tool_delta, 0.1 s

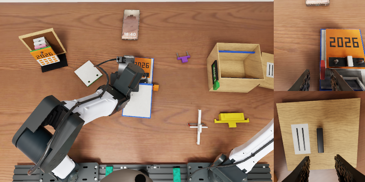R 597 796 377, 6 97 25, 97 0 -24, 34. L -39 807 357, 5 71 71, 100 0 -7, 26. Camera 883, 0 94 34, 100 0 0

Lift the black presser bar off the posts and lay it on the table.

R500500500500500500501 L503503470499493499501
